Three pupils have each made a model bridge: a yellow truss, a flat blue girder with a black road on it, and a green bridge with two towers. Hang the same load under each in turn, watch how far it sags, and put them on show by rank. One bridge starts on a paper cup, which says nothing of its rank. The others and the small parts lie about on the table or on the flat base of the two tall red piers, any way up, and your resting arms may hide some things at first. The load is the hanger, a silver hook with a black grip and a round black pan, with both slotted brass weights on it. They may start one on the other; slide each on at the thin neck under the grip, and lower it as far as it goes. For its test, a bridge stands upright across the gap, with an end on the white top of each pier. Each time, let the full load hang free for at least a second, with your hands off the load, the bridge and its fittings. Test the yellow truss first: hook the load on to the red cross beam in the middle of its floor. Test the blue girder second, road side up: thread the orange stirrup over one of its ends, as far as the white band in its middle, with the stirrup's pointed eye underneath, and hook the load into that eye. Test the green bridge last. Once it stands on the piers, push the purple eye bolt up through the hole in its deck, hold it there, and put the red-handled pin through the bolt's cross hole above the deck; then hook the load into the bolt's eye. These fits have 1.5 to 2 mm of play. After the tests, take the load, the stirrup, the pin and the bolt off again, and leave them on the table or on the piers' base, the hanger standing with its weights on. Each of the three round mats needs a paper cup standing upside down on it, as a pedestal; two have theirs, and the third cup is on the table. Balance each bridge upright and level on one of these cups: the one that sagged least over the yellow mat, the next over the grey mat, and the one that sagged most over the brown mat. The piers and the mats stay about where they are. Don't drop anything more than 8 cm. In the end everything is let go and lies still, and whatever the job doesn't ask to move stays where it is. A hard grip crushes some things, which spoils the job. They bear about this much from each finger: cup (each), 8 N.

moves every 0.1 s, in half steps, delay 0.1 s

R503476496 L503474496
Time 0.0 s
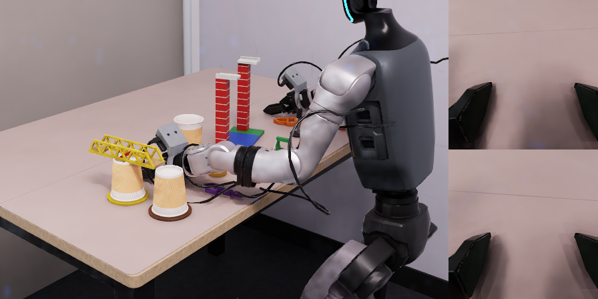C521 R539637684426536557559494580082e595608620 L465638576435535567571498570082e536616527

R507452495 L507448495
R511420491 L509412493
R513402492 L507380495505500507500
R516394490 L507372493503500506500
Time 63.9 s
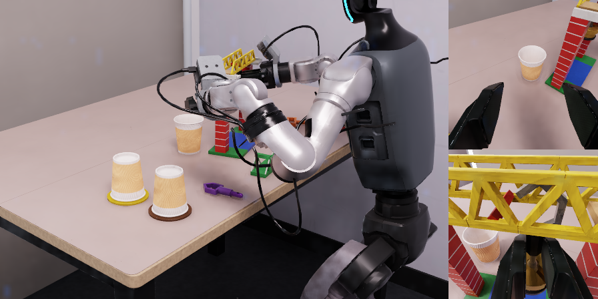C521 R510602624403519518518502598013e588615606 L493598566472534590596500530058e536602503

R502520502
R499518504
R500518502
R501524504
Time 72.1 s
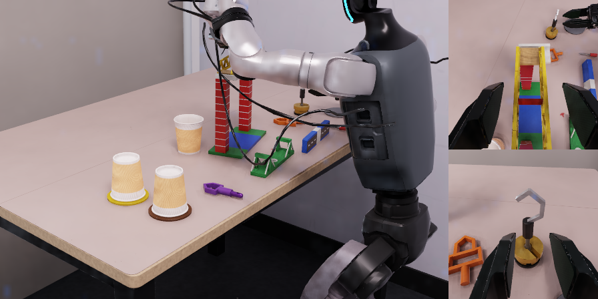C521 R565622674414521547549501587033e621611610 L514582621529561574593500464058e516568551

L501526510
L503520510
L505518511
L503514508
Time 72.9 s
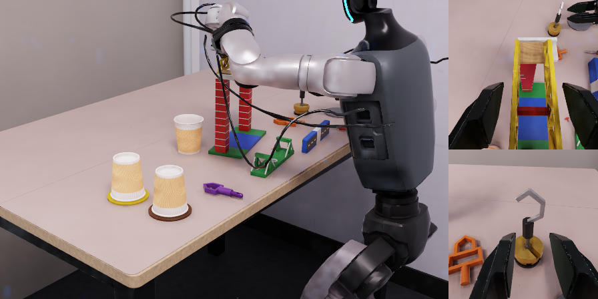C521 R565622674414521547549501587033e621611610 L515589624528562573593500464058e516572553

L501506504500500498466
L502502502500500498466
L500502500500498498478
L498502500500498498489
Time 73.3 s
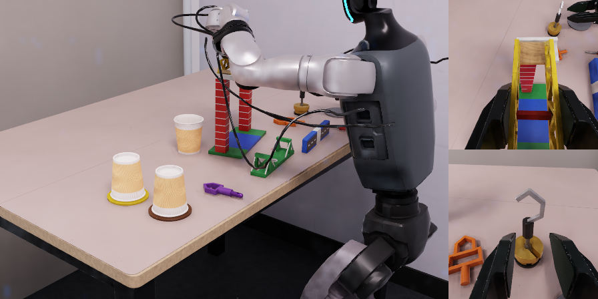C521 R565622674414521547549501587033e621611610 L515590624528562573593500464036e516573553

L500502500500500498489
L500502500500500498489
hold
hold
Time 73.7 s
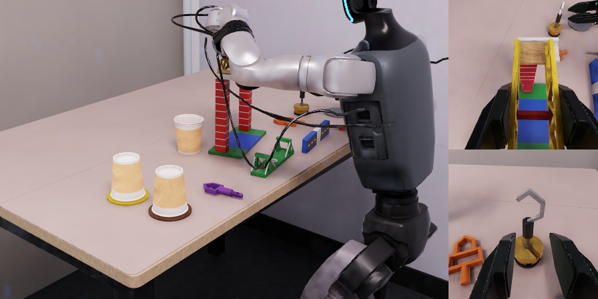C521 R565622674414521547549501587033e621611610 L515590624528561574593500464036e516573553

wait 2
L500486498
L502468498
L500458502504498503490
L499458508507496505490
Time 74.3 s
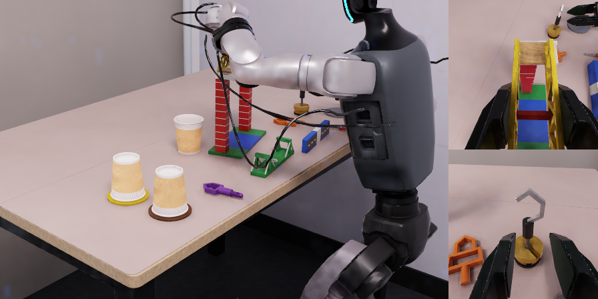C521 R565622674414521547549501587033e621611610 L515588624528561574594500465036e516572554

L492454517519486511490
L484444526530476516490
L468420524544462518490
L457406518550454515490
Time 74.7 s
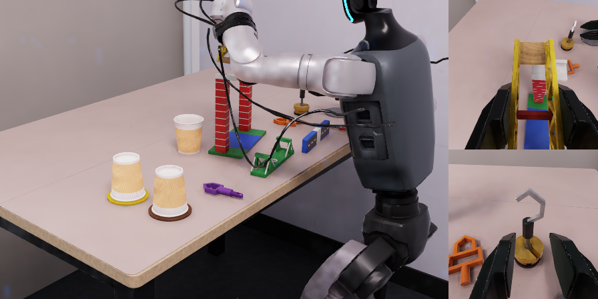C521 R565622674414521547549501587033e621611610 L512580628515554583596510476036e517572554

L437392499553444511490
L425388486553440509490
L412398462548436505490
L406408447544434502490
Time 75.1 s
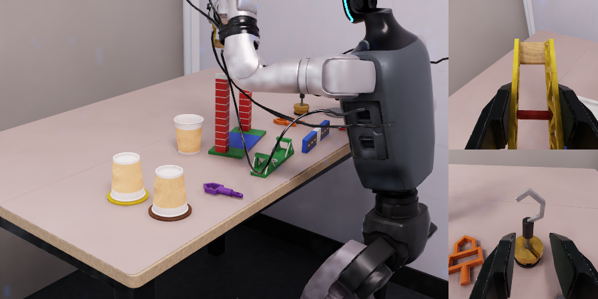C521 R565622674414521547549501587033e621611610 L500565628481527594597518514036e517576554

L403428430538432499490
L402442420535432497490
L402460406529432494490
L407470400527434494490
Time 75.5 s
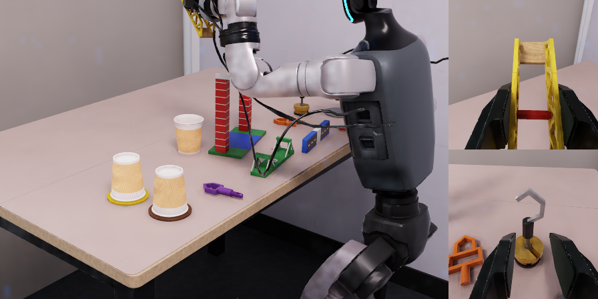C521 R565622674414521547549501587033e621611610 L483554617445508583584508554036e518580556

L414488393523436491490
L420498392521436491490
L429512387518438488490
L437522386516438488490
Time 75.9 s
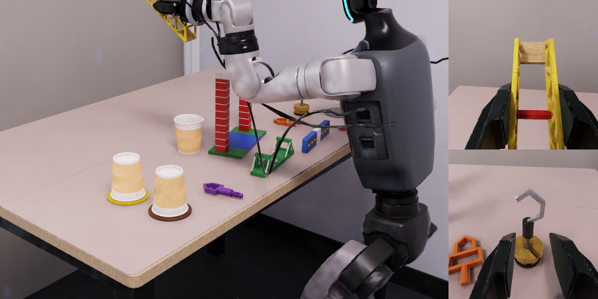C521 R565622674414521547549501587033e621611610 L467553598418503557556493582036e518584556

L447532386514440488490
L455538387512442488490e502526488
L465544388512442486490e502528488
L474548393510446485490
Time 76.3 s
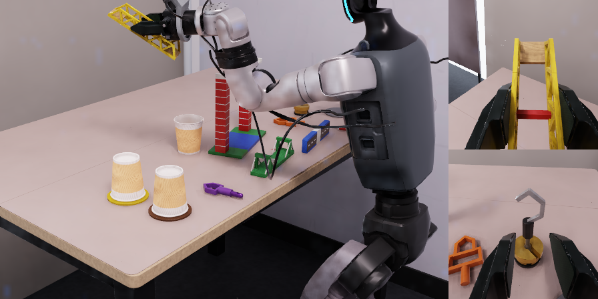C521 R565622674414521547549501587033e621611610 L458560580404509527525482595036e519588556

L487554401510448483490
L494558400508448483490
L504564400507448481490
L510566398505448480490
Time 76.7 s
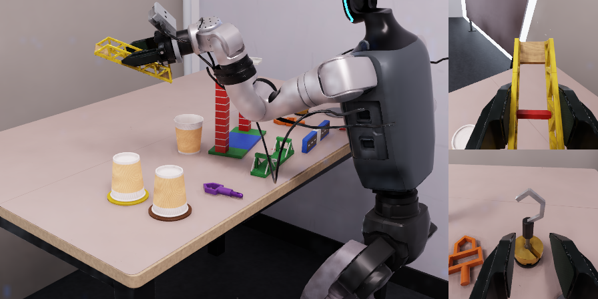C521 R565622674414521547549501587033e621611610 L454574558403525491484475595036e521594555

L519568404503450478490
L527568407501450478490
L536570414501452476490
L544570417502452474490
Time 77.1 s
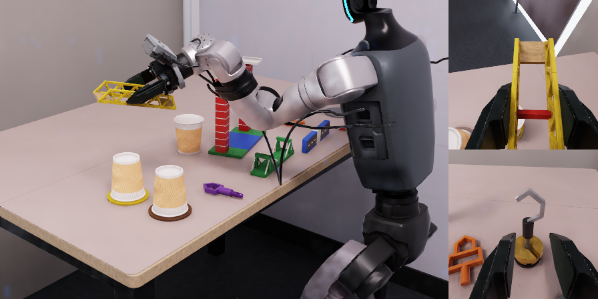C521 R565622674414521547549501587033e621611610 L457588542414539466455476586036e523598555

L553568421500452472490
L559568423498452471490
L561558436496456471490
L558548445498462473490
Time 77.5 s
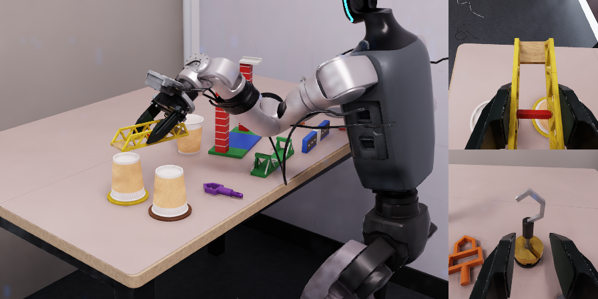C521 R565622674414521547549501587033e621611610 L468605525442558442425489565036e526602555

L543528466497472481490e508496517
L529514478495482489490e507492519
L513496492494492497490
L501482494494498503490
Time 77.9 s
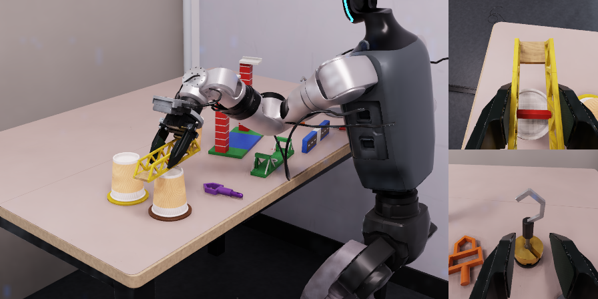C521 R565622674414521547549501587033e621611610 L476614519462565435414501551036e528603557

L494476503495502507490
L491474507495504507490
L491474507495504509490
L489474509495506509490
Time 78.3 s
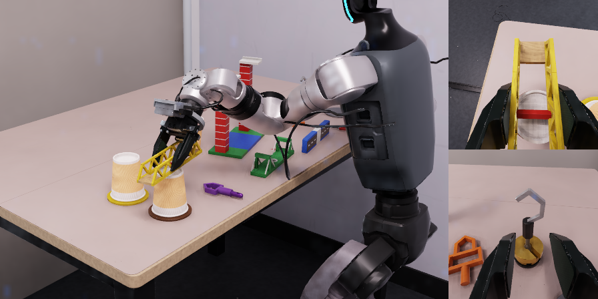C521 R565622674414521547549501587033e621611610 L477614518464566434413502549036e528603558

L491478507495504507490
L493488505
L498494502
hold
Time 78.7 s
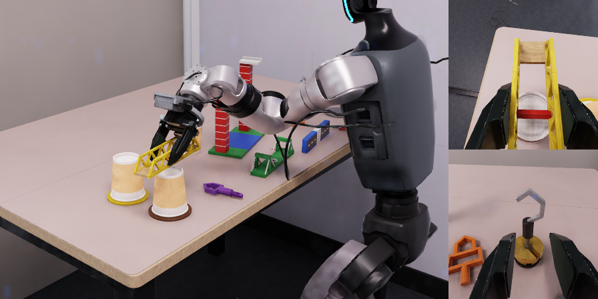C521 R565622674414521547549501587033e621611610 L476612519461563433414500551036e528602558

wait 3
L500506498
L500512498498500502490
L502518498
L502518500
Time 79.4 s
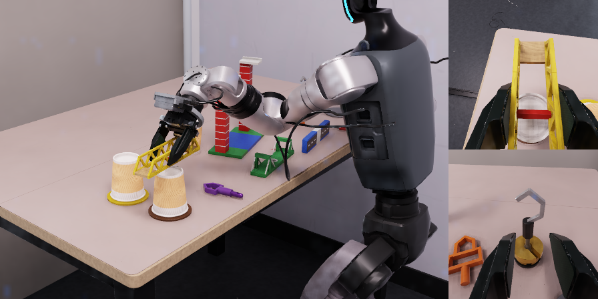C521 R565622674414521547549501587033e621611610 L476612519460562432414500551036e528603558

L502516500
L502518498
L502518500
L500512500
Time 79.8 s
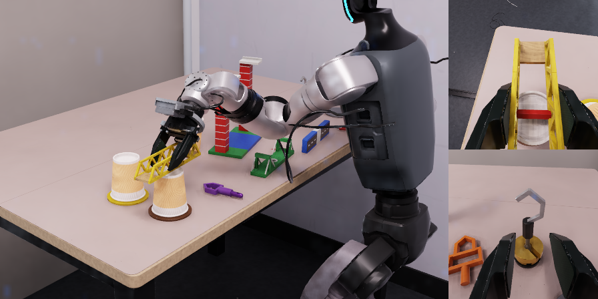C521 R565622674414521547549501587033e621611610 L476615518460561432414500551036e530605557

L500508500e505498509
L502506500500502500522e505498509
L504506499498500498522
L505504497500500500515
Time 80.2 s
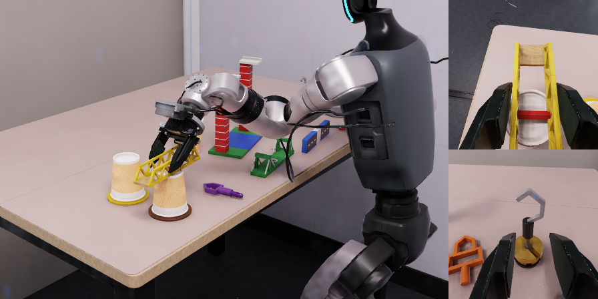C521 R565622674414521547549501587033e621611610 L476615519459561432414499551048e530605558

L502504498
L502504498
hold
hold
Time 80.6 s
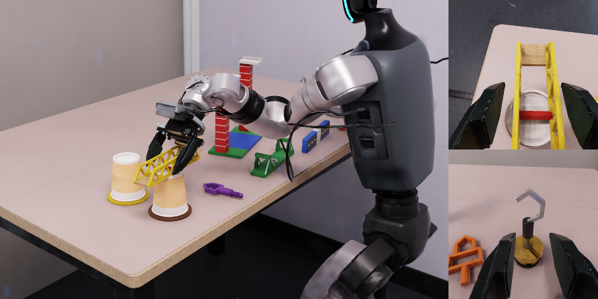C521 R565622674414521547549501587033e621611610 L476616519459561433414499552056e531605558

hold
hold
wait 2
R501496480501488494500 L503486508
R504494458501478490500 L508472515
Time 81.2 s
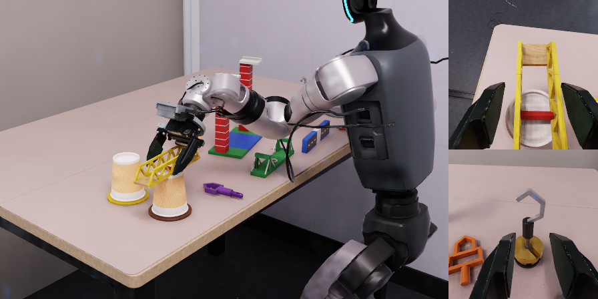C521 R565622674414521547548501588033e622610609 L476616518459561433414499552056e531605558

R501488417503456480500 L511458520
R493482388506442473500 L511452522
R486484371508428469500 L509458519
R480490366508422469500 L507464519
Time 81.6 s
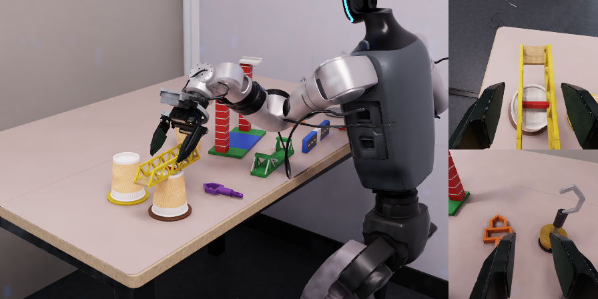C521 R566620660409533525524493597033e629606608 L478610521459562433414499551056e530602561

R483500376508420469500 L504476513
R486506385509420467500 L501486508e502482516
R493516402511422467500 L499492504e502486514
R498520413511424467500 L500496502
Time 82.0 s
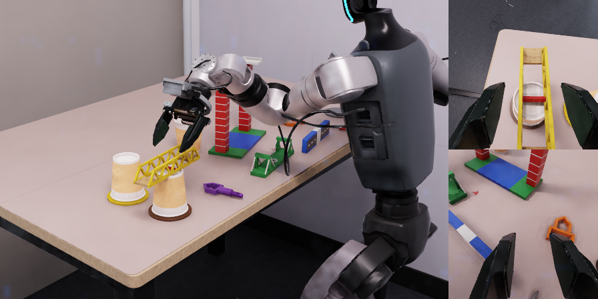C521 R563619638415550482473488596033e633598612 L479607523459561433414500552056e530599563

R505526432510428469505
R510530445510432469505 L497496504
R509534461510440471500 L495496503
R510536469510446471500 L497498504
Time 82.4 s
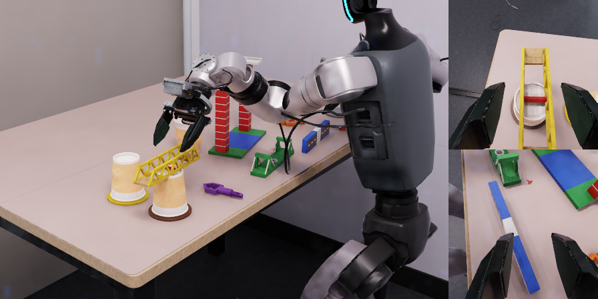C521 R563622626439565453433490573037e628594620 L479606523459561432414500551056e530599564

R507538477508456475500e461480535
R506536483507462477500e461480531
R504530488505472480500
R499524490500480486500
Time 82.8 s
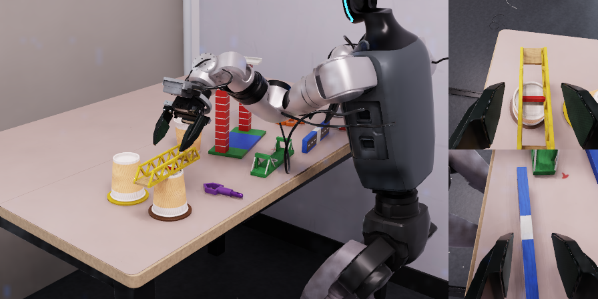C521 R563627621463574444414496551037e621591626 L479606523459561432414499551056e530598564

R502518498501490490500
R502510502e495492505
R501502506e501488504
R499498506
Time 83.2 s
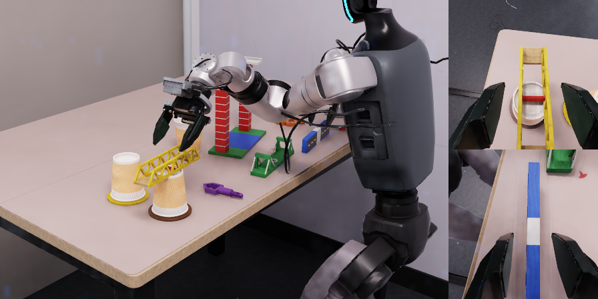C521 R563630620472576441410501544037e618591627 L479606523459561432414499552056e530598564

R495496503
R495496505
R495498505
R497498504
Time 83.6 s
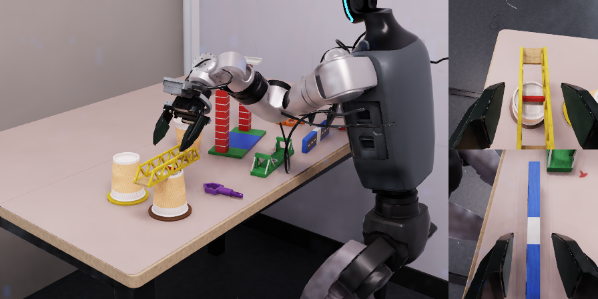C521 R563630620472576441410501544037e618590628 L479606523459561432414499551056e530598564

hold
hold
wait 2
R499514496500502502500
R499526492
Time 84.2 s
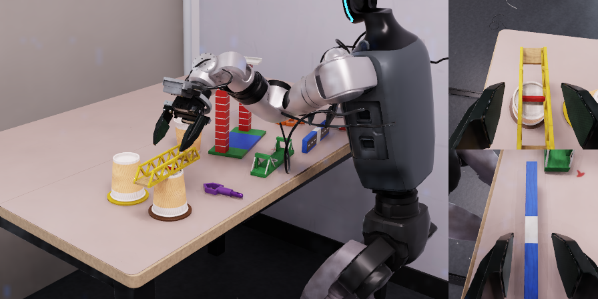C521 R563630621471576442411501545037e618590628 L479606523459561432414499551056e530598564

R499530492
R501530494
R501526496e498496502
R501524494e499494504
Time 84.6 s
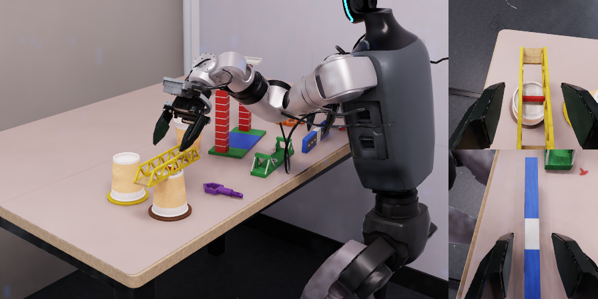C521 R562634619470575442411499546037e618592627 L479606523459561432414499551056e530598564

R503520494
R499518492
R497516494
R497518494
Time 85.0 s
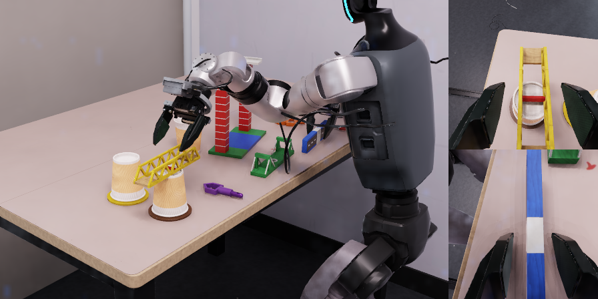C521 R562637618470576442411500546037e618592627 L479606523459561432414499551056e530598564

R499516496
R500510498502500498468
R502506500502500498468
R502504500502500498480
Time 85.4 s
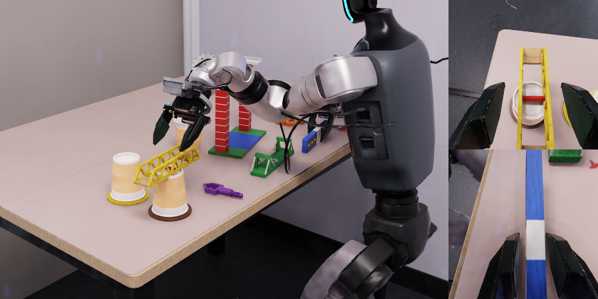C521 R562638618470576442411500546019e617593627 L479606523459561432414499552056e530598564

R502504500502498500494
R502504498502498500493
R502504498502500500493
R502504498
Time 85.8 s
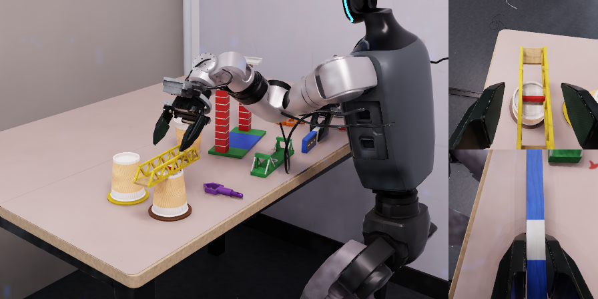C521 R562638618469576442411499546013e617593627 L479606523459561432414499552056e530598564

R502504500
R502504500
R502504500
R502502500
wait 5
R502486500 L490482484493498507500
R502468500 L480464469488496514500
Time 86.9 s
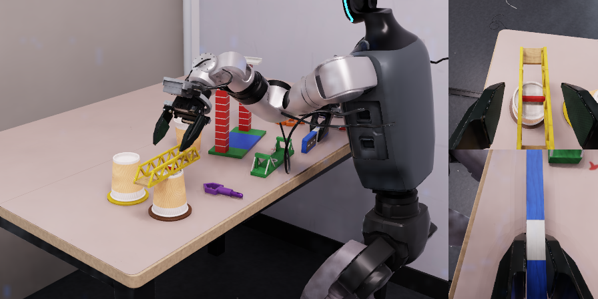C521 R561638618469576443411499546013e618592627 L479606523459561432414499552056e530598564

R496452501497502504490 L468434441478496529500
R484442498492504513490 L462418424470496540500
R463432491483514532490 L463402418465500550500
R447426489480522544490 L464394422466504554500
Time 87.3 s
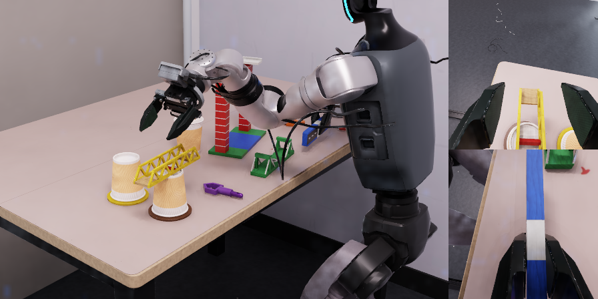C521 R562633618467575443413499549013e619590627 L473595512451542424414491550056e526600557

R421406485474530559490 L476388428466508558500
R405392485471534567490 L483386431465512560500
R404390481467534566490 L502382444459516563500
R407396483469532560490 L515376454457518565500
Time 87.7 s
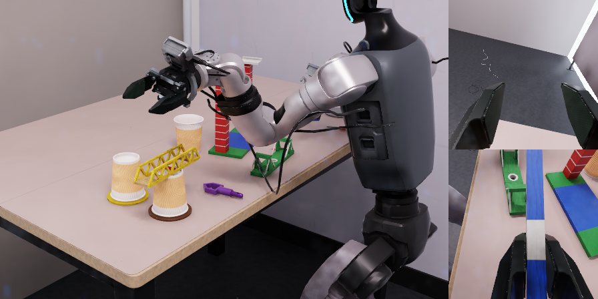C521 R552623616441556442424485563013e622592625 L469578501441511420420477556056e523603545

R426420484475526547490 L538378477452522566500
R441442488481520536490 L552382491448524566500
R467464491489510521490 L570396516445524561500
R483476494494502513490 L582400532443522561500
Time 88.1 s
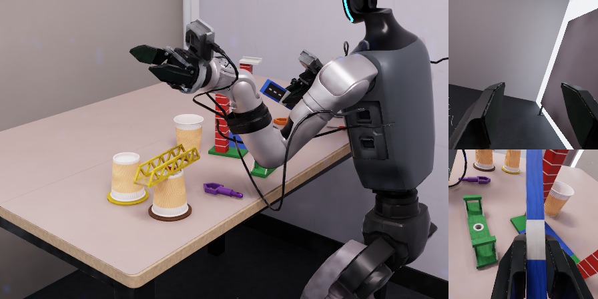C521 R538611614418528449443477579013e620599623 L473556497434460437443472577056e528610531

R495482495499498506490 L592420553440524556500
R495482495499498508490 L594436564436524554500
R497482495499498506490 L598458578435524549500
R497482494499498508490 L601470589433522549500
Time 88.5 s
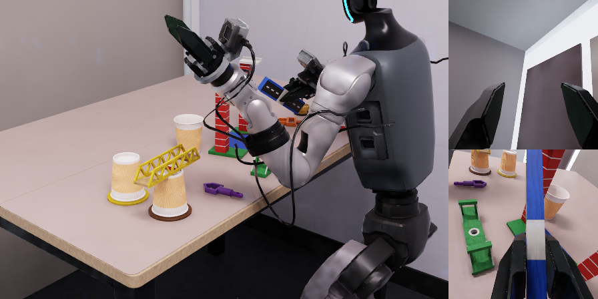C521 R537610614417526450444476580013e619599623 L485544509443423471465491593056e537616522

R497484495497498506490 L599490599431522547500
R498490500 L595504604429520545500
R498494500 L584526605430518539500
L578538606428516536500
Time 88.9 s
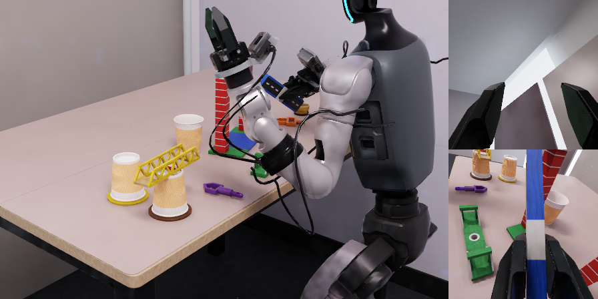C521 R537608613417524449444476579013e619599623 L499542525461408509479518596056e546618517

L570552605429516534505
L566562604429514534505
L559572601429514532500
L553580598429514532500
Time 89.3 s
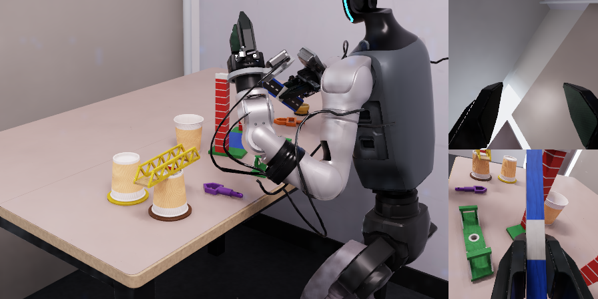C521 R537608613417523449444476579013e619599623 L512551548487417555483556581060e549617512

L547586595429514532500
L542592593429512531500
L536596588431512533500
L530598587431510533500
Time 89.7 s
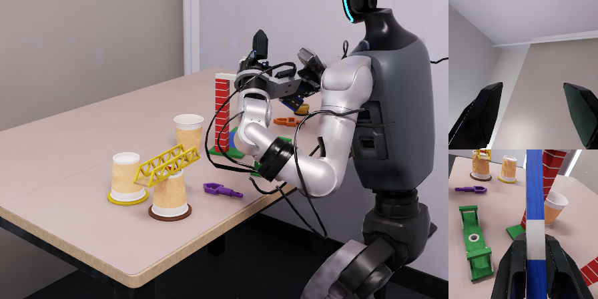C521 R537608613417523449444476579013e619599623 L522566567509447585478582553060e545614510

L524600586429510534500
L520600586429510534500
L518594585428512538500
L514590587430512539500
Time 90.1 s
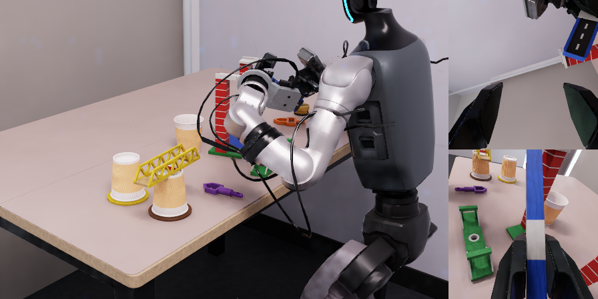C521 R537608613417523449444476580013e619599623 L528584584526492596462591518060e536609511

L508570576441508534500e432460551
L499554564452504526500e446468557
L494532544470500516500
L492518527481498509500
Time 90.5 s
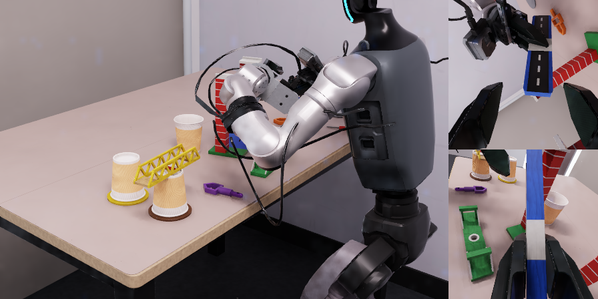C521 R537608613417523449444476580013e619599623 L531596597532531589443581492060e524602520

L488504511492496503500
L487490504
L488484500504494499500
L488480500506494499500
